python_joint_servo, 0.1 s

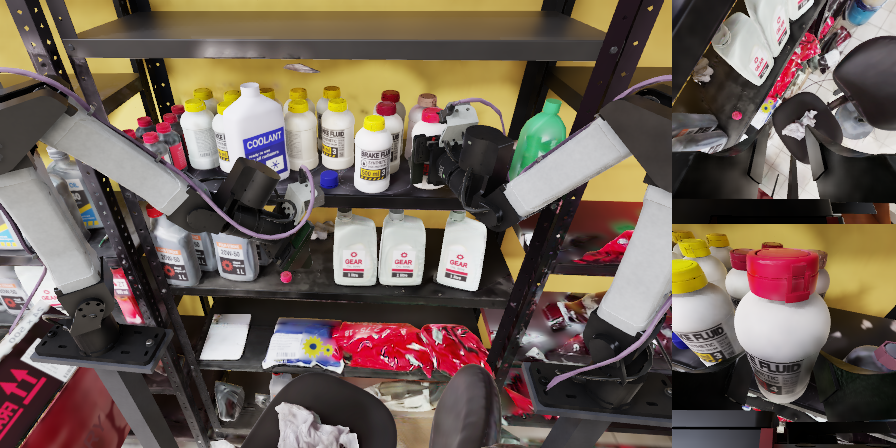R joints 41 94 38 58 22 -3, 390 -149 78, 94 33 3, 33 -94 5, 74. L joints -57 87 34 16 -5 2, 216 94 -56, 50 -63 -59, -82 -57 -8, 50. Camera -381 -48 460, 80 10 -59, 12 -99 -1
right.servo_j([0.709, 1.647, 0.670, 1.012, 0.377, -0.059])
right.gripper.move(0.074)
left.servo_j([-0.998, 1.511, 0.589, 0.283, -0.079, 0.043])
left.gripper.move(0.050)

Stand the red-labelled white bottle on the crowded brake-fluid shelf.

right.servo_j([0.674, 1.733, 0.757, 1.100, 0.306, -0.055])
right.gripper.move(0.033)
left.servo_j([-1.000, 1.657, 0.568, 0.501, -0.264, -0.074])
